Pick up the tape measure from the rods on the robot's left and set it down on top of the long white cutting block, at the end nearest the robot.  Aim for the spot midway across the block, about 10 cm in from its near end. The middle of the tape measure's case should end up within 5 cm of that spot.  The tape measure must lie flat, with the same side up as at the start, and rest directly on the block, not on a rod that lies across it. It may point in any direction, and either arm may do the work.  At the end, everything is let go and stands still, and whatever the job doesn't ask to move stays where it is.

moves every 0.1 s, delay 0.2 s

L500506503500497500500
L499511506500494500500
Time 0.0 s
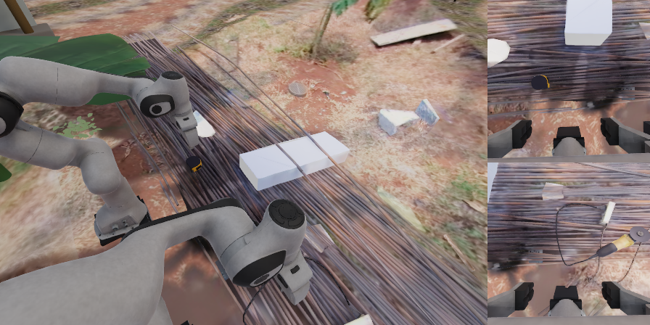C546 R522671309498600498554499416079e425583250 L443668440499600500552501415078e345582380

L499528514500483500500
L498544521500473500500
L497557525499463500500
L498563526498458501500
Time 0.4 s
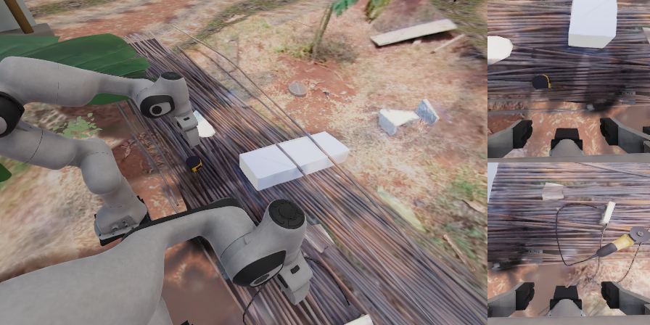C546 R522671309498600498554499416078e425583250 L443670442500600501559501419078e347582380

L499562524497454501500
L501559523497453501500
L502555522498452500500
L502554521498452500500
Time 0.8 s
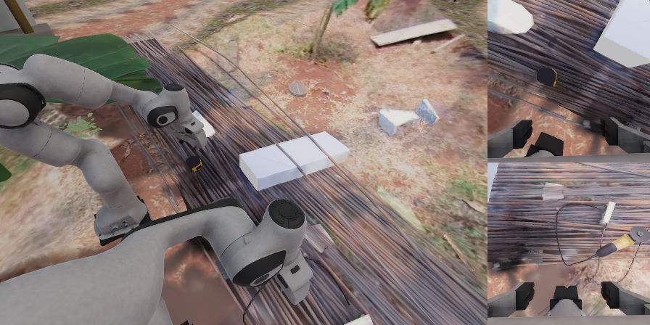C546 R522671309498600498554499416078e425583250 L441685450501600501587500451078e358578385

L501554520498452500500
L501554520497452500500
L501556521497452499500
L501558523497452499500
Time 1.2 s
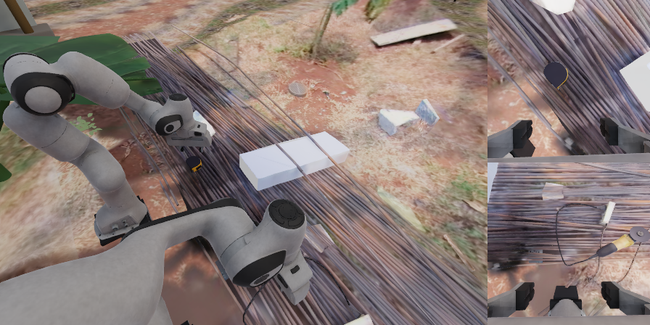C546 R522671309498600498554499416078e425583250 L441699457501600502600499499078e372576394

L502561525497455499500
L503563527497458500500
L505554523498469500500
L505544519498479501500
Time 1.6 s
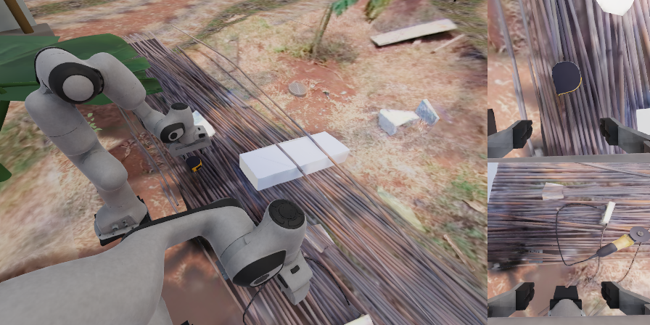C546 R522671309498600498554499416078e425583250 L439713463503600502589497546078e384577407

L504529513499488501500
L503517508499494500500
L502509505
L502505503
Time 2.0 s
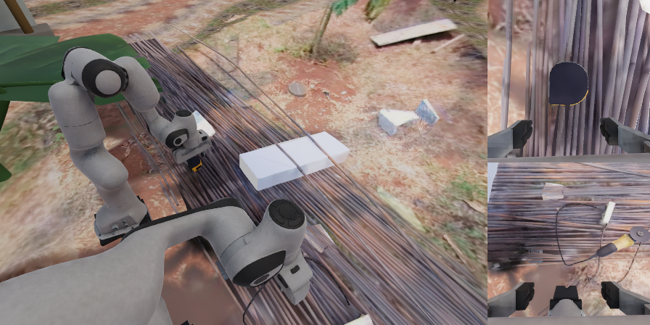C546 R522671309498600498554499416078e425583250 L440725468502600500577498564078e393582420

L501505502
L501505502
L501505501
L501505501
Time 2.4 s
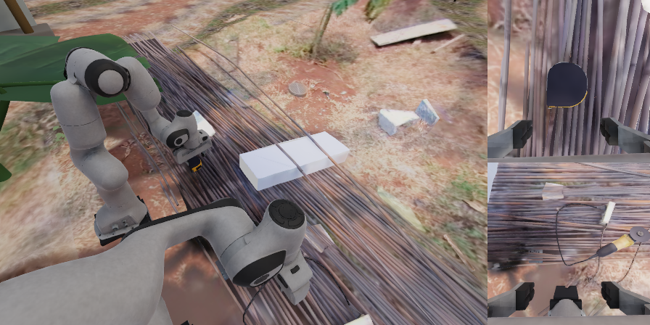C546 R522671309498600498554499416078e425583250 L440725469502600500576498565078e393582421

L501504500
L502503500
L502501500
hold
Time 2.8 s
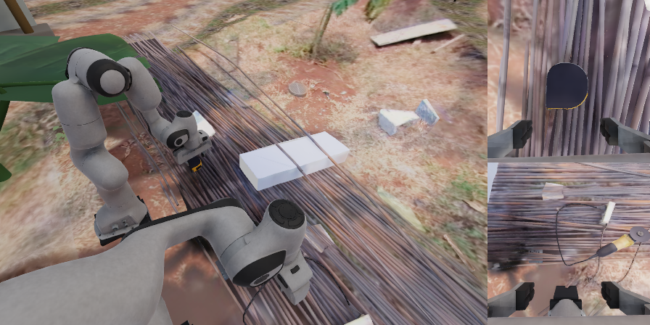C546 R522671309498600498554499416078e425583250 L440726469502600500575498566078e394583422

hold
hold
hold
hold
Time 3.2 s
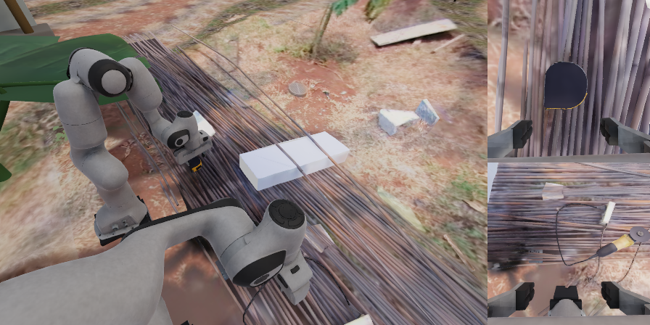C546 R522671309498600498554499416078e425583250 L440727469503600500576498566078e394583423

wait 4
L494500504
L490501510
L479504523
L471507534
L465510542
L463513546
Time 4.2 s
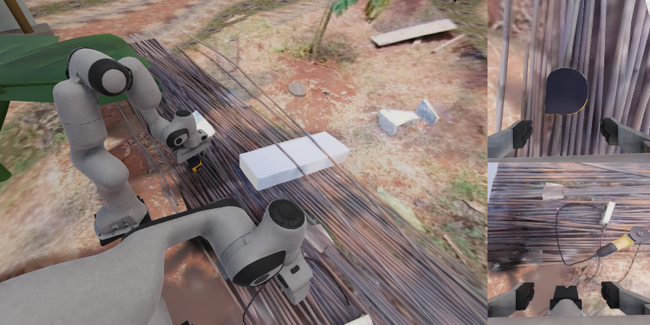C546 R522671309498600498554499416078e425583250 L436726473503600500575498566078e393583425

L474522534
L486529522
L497533509
L503533503
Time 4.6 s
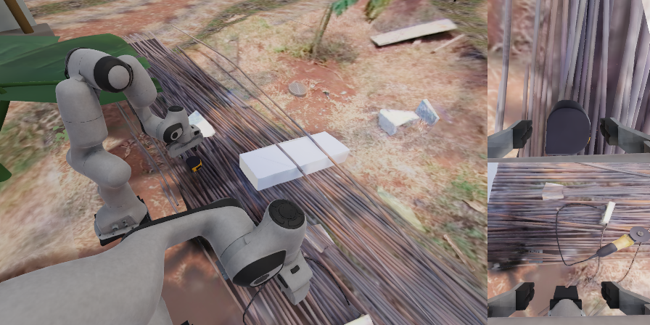C546 R522671309498600498554499416078e425583250 L427729483503600501574498567078e391585430

L503526502
L503518502
L503510502
L503506502
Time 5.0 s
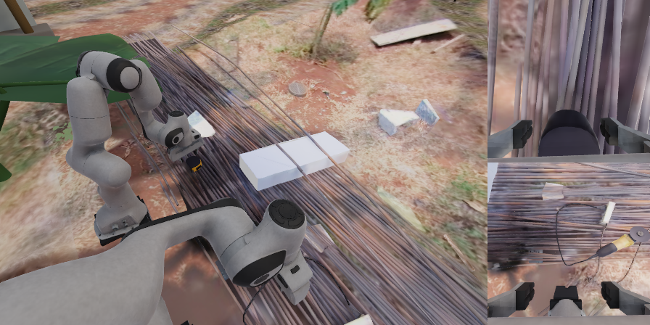C546 R522671309498600498554499416078e425583250 L426737484503600500574498567078e394589437

L503503502
L503503501
L502503501
L502504500
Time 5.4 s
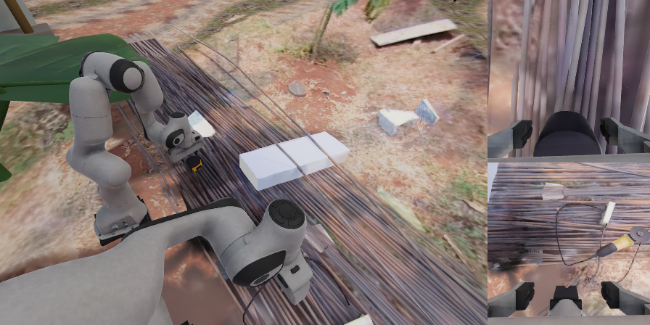C546 R522671309498600498554499416078e425583250 L427738484503600499575498567078e395591439

L502504500
L502504500
L503504499
L503504499
L504504497
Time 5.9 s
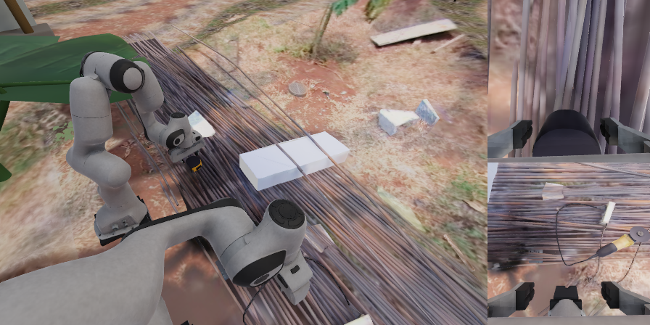C546 R522671309498600498554499416078e425583250 L428738483503600499575498566078e396591439

L505503495
L508503491
L511503487
L510503486
